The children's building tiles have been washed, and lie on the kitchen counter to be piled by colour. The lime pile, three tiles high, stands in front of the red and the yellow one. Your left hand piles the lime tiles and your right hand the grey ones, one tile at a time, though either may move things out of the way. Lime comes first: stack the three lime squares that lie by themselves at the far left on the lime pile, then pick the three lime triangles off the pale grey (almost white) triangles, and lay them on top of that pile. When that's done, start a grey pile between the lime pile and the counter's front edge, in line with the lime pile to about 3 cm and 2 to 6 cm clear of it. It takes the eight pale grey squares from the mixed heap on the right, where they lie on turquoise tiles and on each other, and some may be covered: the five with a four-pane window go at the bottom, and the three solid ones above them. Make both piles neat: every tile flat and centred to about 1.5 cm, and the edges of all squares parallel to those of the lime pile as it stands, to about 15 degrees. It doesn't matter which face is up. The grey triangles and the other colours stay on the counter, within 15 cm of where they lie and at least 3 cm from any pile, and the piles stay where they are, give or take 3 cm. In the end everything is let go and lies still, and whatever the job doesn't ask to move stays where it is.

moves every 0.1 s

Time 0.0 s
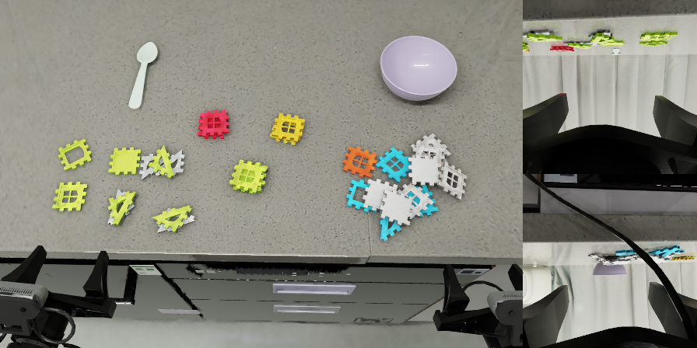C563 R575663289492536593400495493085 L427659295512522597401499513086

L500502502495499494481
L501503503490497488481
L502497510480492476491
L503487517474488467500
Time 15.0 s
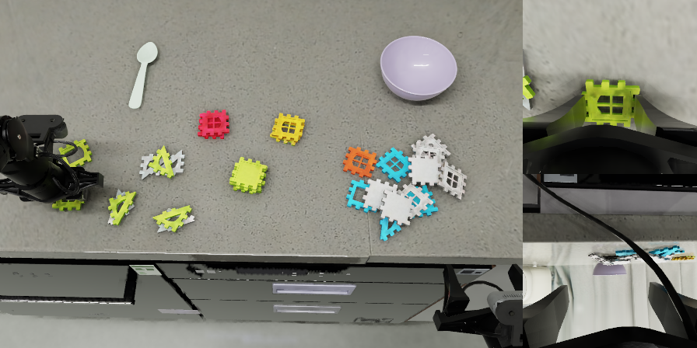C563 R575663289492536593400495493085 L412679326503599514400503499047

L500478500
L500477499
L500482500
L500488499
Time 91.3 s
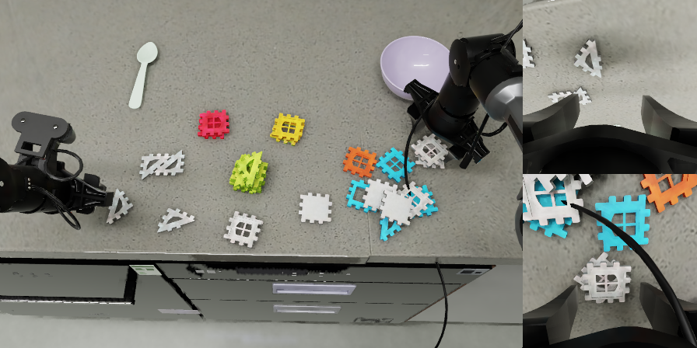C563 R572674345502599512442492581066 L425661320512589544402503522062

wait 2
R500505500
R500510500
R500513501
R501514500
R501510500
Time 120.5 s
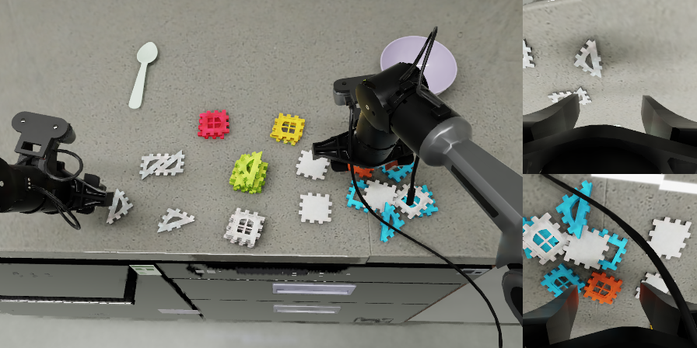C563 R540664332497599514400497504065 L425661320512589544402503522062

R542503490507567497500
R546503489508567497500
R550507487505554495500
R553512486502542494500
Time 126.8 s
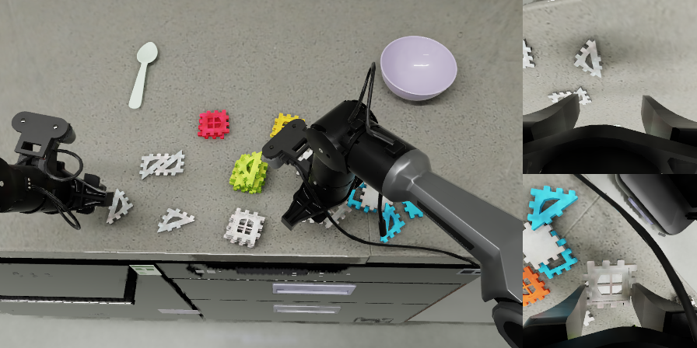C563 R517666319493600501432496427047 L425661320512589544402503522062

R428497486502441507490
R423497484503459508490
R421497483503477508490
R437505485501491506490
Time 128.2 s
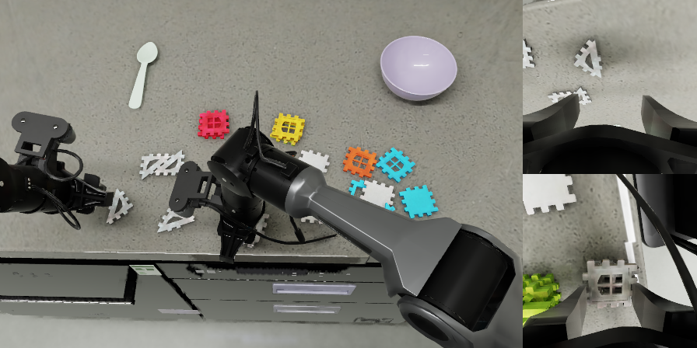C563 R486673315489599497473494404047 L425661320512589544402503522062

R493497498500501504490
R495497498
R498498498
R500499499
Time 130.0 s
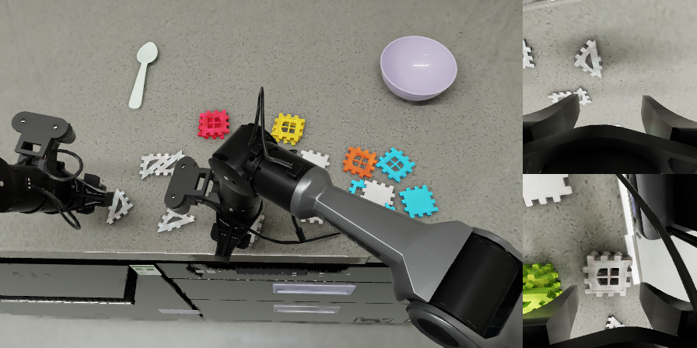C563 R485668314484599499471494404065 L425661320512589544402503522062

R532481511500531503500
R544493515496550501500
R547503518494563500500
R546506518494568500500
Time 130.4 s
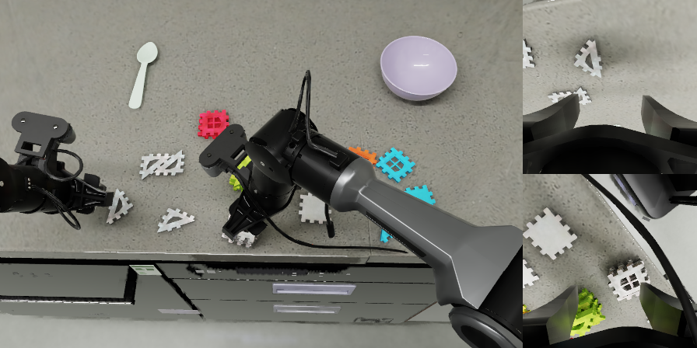C563 R499663317483598505426490433065 L425661320512589544402503522062

R546508517496569500500
R548509517497569499500
R543518516498556498500
R539527515499542498500
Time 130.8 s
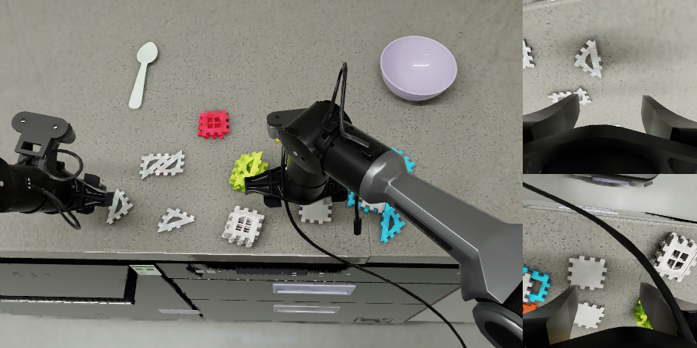C563 R514666319490599511400490499065 L425661320512589544402503522062

R526533512500523498500
R515533510501510498500
R507523508501503498500
R506516506
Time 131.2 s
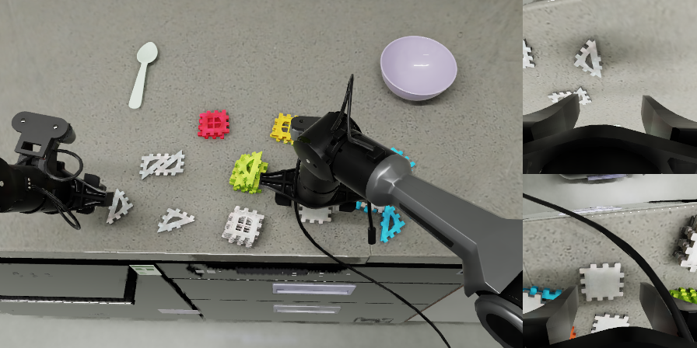C563 R518672320491599512401490513065 L425661320512589544402503522062

R506512505
R507510505
R507510505
R507510505
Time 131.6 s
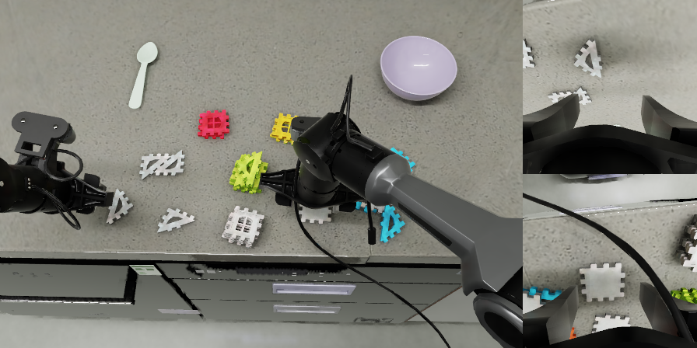C563 R518673320492599512401490513065 L425661320512589544402503522062

R506508504
R504505502
R502502501
hold
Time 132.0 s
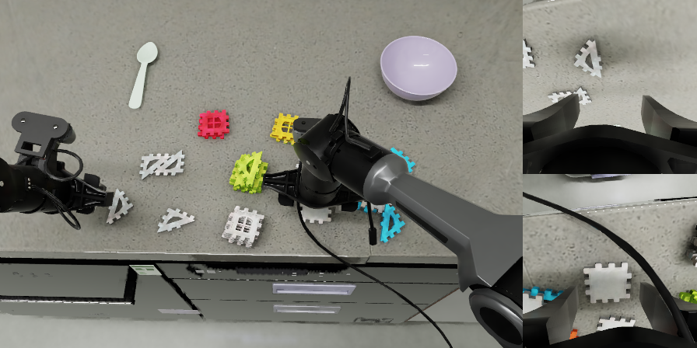C563 R519675321494599512401492513065 L425661320512589544402503522062

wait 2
R500506500
R500511500
R499513500
R499512500
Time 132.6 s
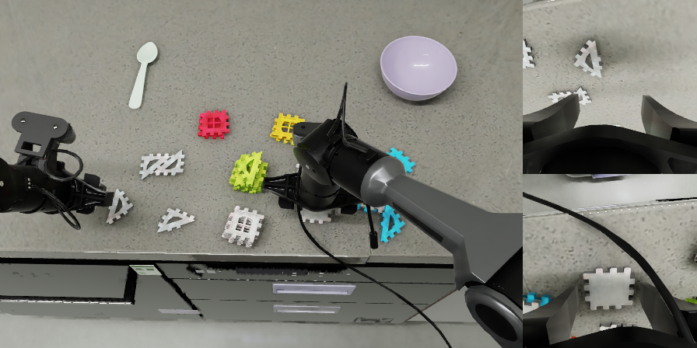C563 R520678321494599512401492513065 L425661320512589544402503522062

R499507500
R499502500
hold
hold
hold
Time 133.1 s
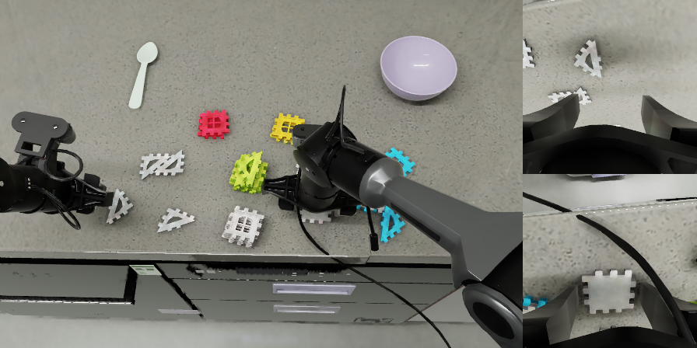C563 R520679321494599512401492513065 L425661320512589544402503522062

R500500500500500501460
R500500500500500501460
R500500499500500500460
R500500499500500500460
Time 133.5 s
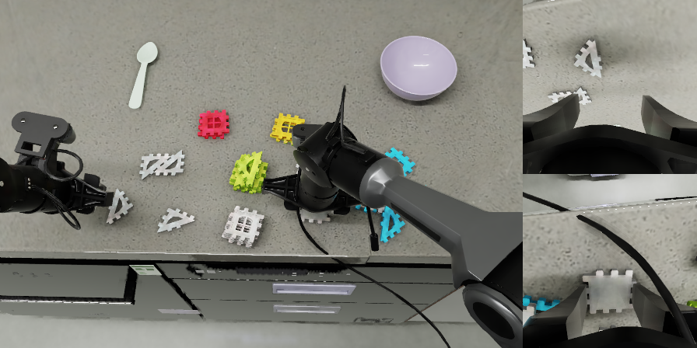C563 R519679321493599513401492513047 L425661320512589544402503522062

R500500499500500500460
R500500499500500500460
R500492499
R500484499
R501479499
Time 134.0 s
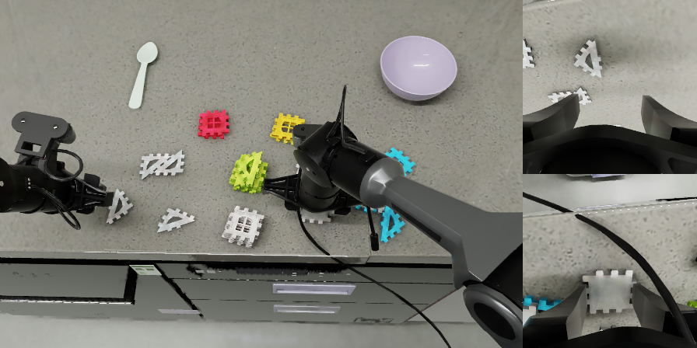C563 R520678321494599512401492513047 L425661320512589544402503522062

R499474500
R498479502
R498486502
R498491501
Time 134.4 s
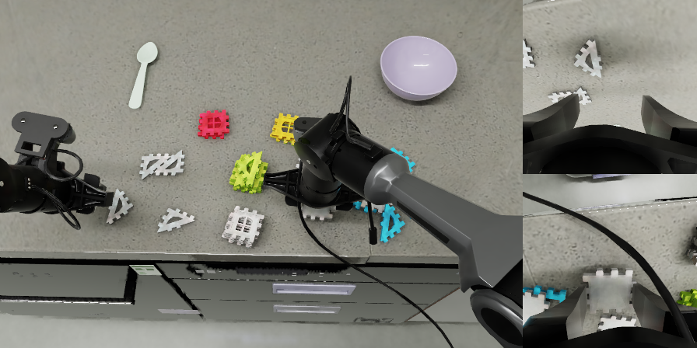C563 R520674321494599512401493514047 L425661320512589544402503522062

R498492501
R498492502
R498494502
R499496501
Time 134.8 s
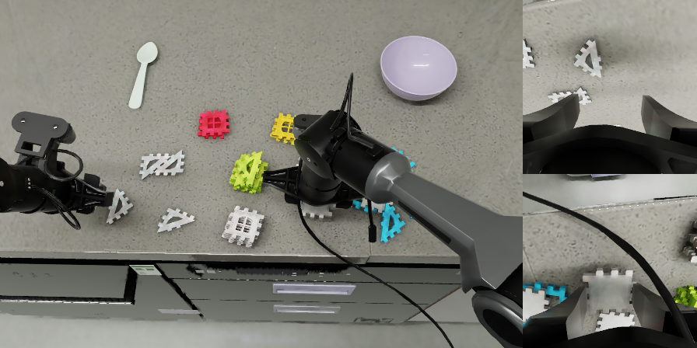C563 R519673321494599513401492513047 L425661320512589544402503522062

hold
hold
hold
hold
R492494497499493500490
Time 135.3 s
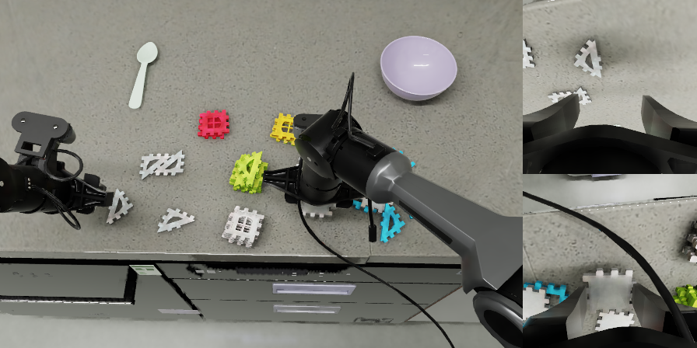C563 R519672321493599513401492512047 L425661320512589544402503522062

R485488495499487500490
R475488491499467500490
R468491486499451499490
R466496484499440498490
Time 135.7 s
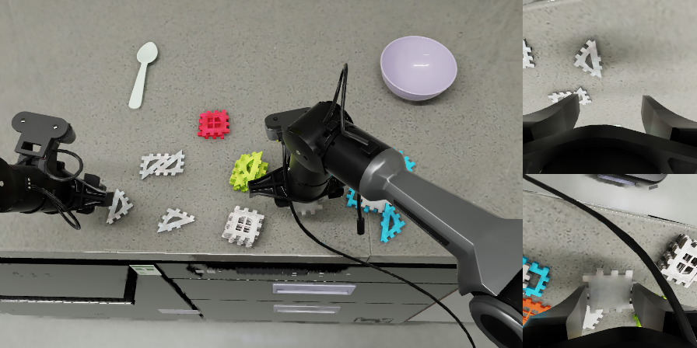C563 R512667321488599509403491476047 L425661320512589544402503522062

R467499484500437498490
R467500485501437499490
R466499485503436500490
R461499484504444502490
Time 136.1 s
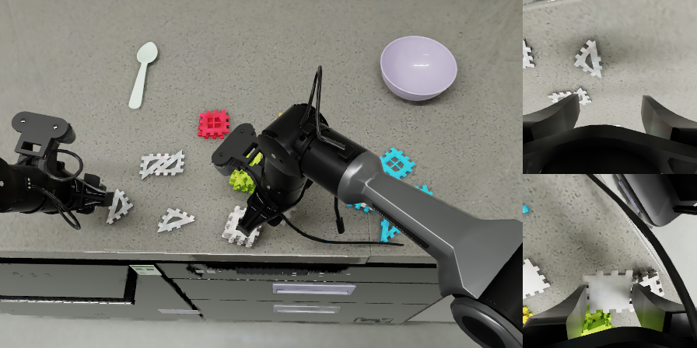C563 R500666319485599501443492418047 L425661320512589544402503522062

R456499482504452503490
R462507484501471501490
R471516487498486500490
R483519490497496499490
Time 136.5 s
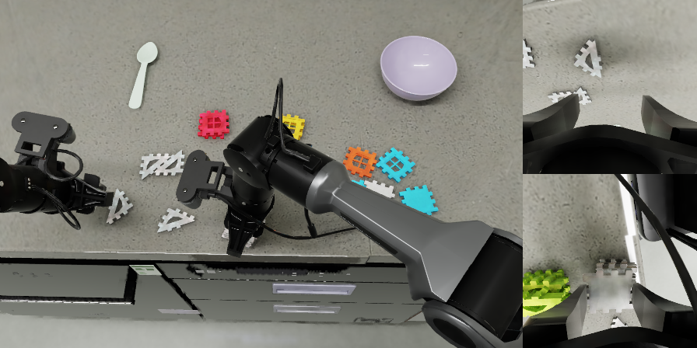C563 R488668315485599497473493404047 L425661320512589544402503522062

R491518493497499498490
R494510495
R494505496
R494501496
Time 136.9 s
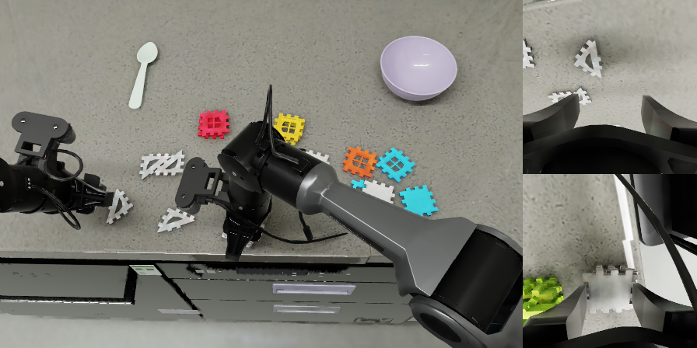C563 R488671315487599495473492404047 L425661320512589544402503522062

R494500496
R494501496
R494501496
R495501497
R496500498
R497500499
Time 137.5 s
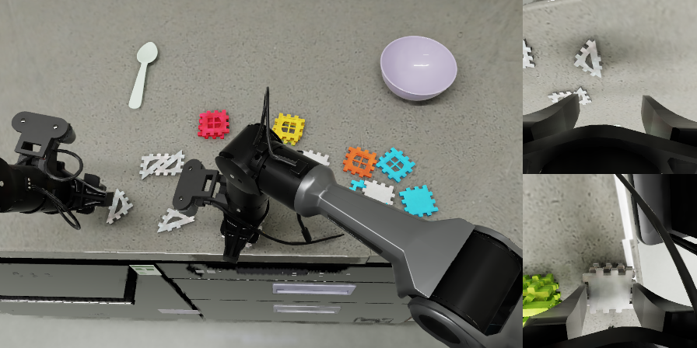C563 R487671314487599495473492404047 L425661320512589544402503522062

hold
hold
hold
hold
R500500500500500501520
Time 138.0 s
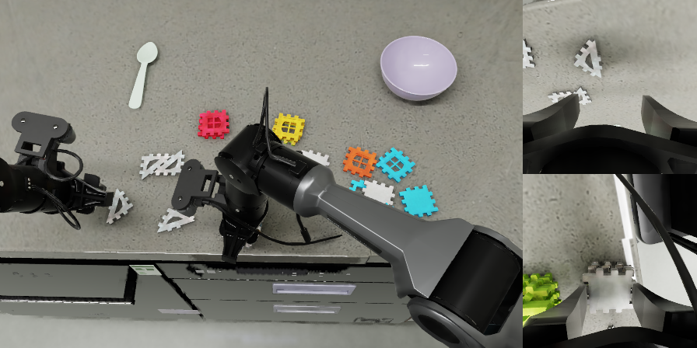C563 R486671314486599495473492404048 L425661320512589544402503522062

R500500500500500501520
R501500500500500500516
hold
R502500499
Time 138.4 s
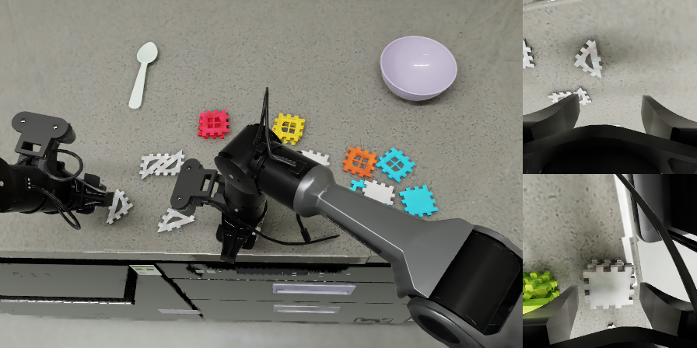C563 R486671314485599496473492404065 L425661320512589544402503522062

hold
R502500500
R502494500500500501500
R501488499501500502500
R507478506503500504500
R512471513505500505500
R525477528504501504500
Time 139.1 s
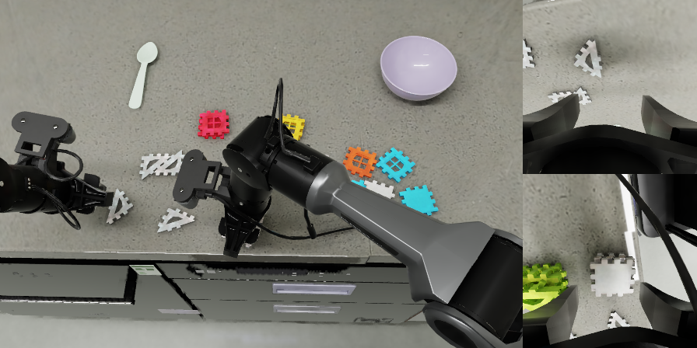C563 R488665316481598499473494404065 L425661320512589544402503522062

R536486541503503502500
R545495552503505501500
R549498557503506500500
R544500554502505500500
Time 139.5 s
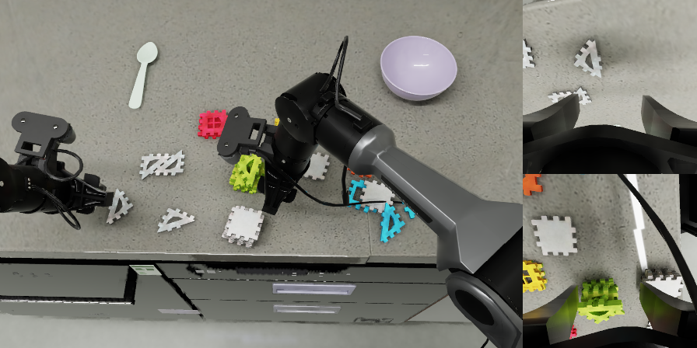C563 R503662332480598503467496406065 L425661320512589544402503522062

R538502550502503500500
R528515537500502499500
R520526527497500498500
R510529515496500497500
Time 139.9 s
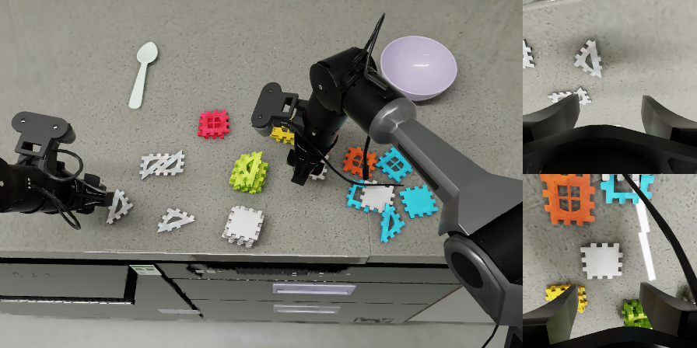C563 R513668342483598502464495407065 L425661320512589544402503522062

R503526510496499497500
R499514506
R499505506
R500499505
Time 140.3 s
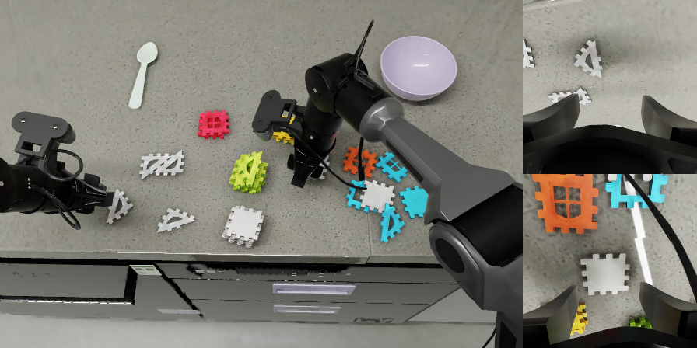C563 R513674343485599498464492407065 L425661320512589544402503522062

R500497504
R500498504
R500498504
R500498503
R501499502
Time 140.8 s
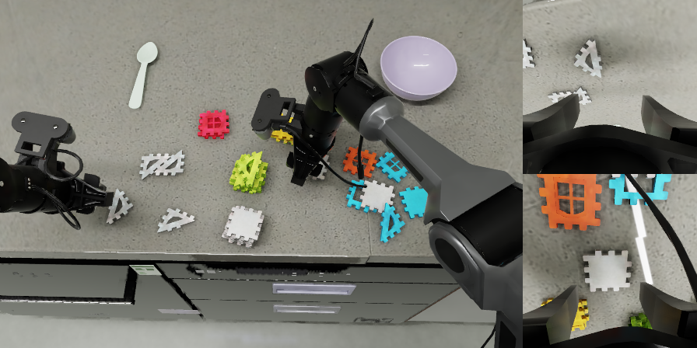C563 R513673344484599499465493407065 L425661320512589544402503522062

hold
hold
hold
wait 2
R505506498498500500500
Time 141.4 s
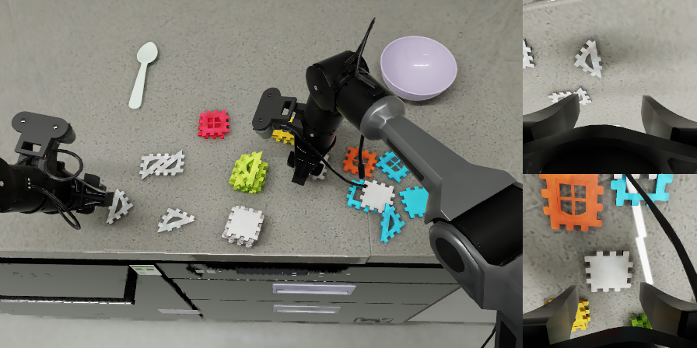C563 R513673344484599499465493407065 L425661320512589544402503522062

R511511497496500499500
R510516496497500499500
R506520496
R502516496
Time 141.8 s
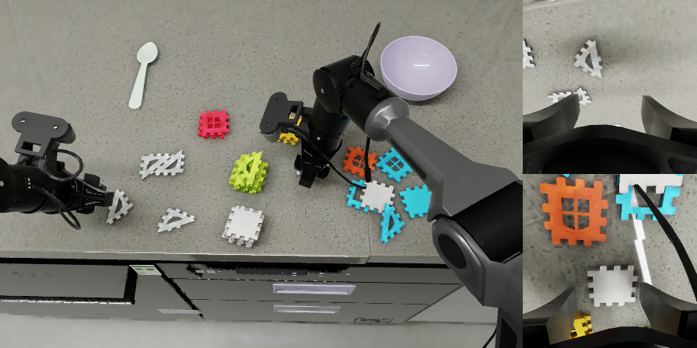C563 R516677344485599497465492407065 L425661320512589544402503522062

R500509497
R500505497
R500503496
R500503496
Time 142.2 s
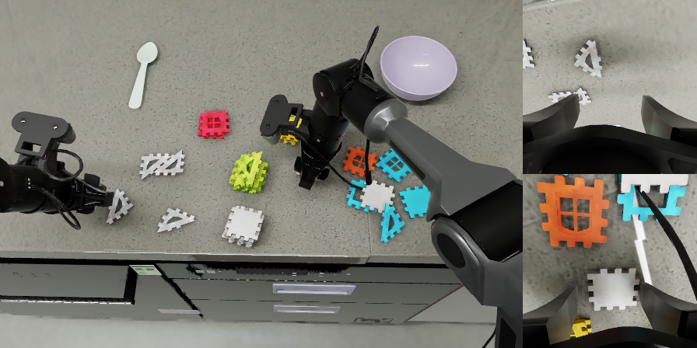C563 R516678344485599497465492407065 L425661320512589544402503522062

R500503496
R500502497
R500501498
hold
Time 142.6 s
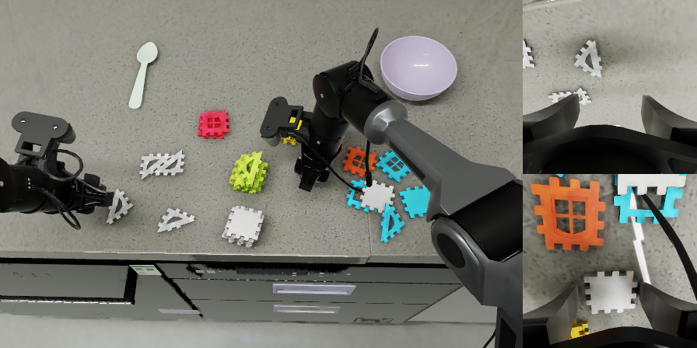C563 R516679343485599496465491407065 L425661320512589544402503522062

hold
hold
hold
R500499500500500500460
R500500500500500500460
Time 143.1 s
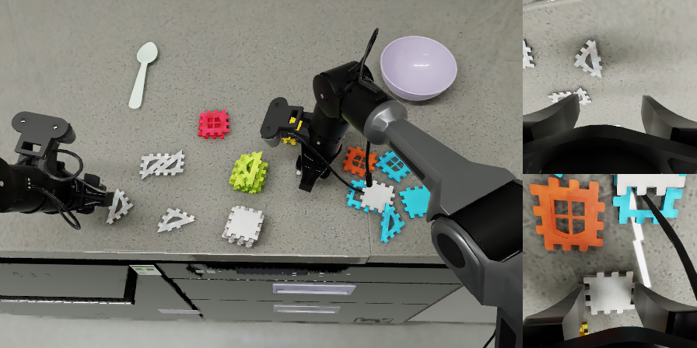C563 R516679343485599496465491407049 L425661320512589544402503522062

R500500500500500500460
R500500500500500500460
R500500500500500500460
R500500500500500500460
